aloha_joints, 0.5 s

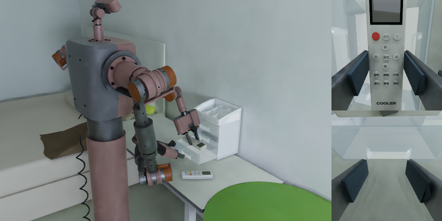R joints 103 -96 -149 -83 -46 68 70, 391 -42 41, 86 -3 -50, -3 -100 0, 52. L joints -121 -104 154 -75 -17 81 26, 489 -46 93, 21 -27 -94, -97 2 -23, 43. Camera -546 -1219 837, 55 76 -34, 81 -59 0
[-2.117, -1.820, 2.690, -1.303, -0.300, 1.422, 0.457, 0.55, 1.804, -1.672, -2.596, -1.455, -0.802, 1.190, 1.223, 0.67]

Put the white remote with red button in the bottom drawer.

[-2.103, -1.824, 2.692, -1.224, -0.288, 1.347, 0.477, 0.00, 1.808, -1.673, -2.592, -1.452, -0.800, 1.193, 1.217, 0.67]
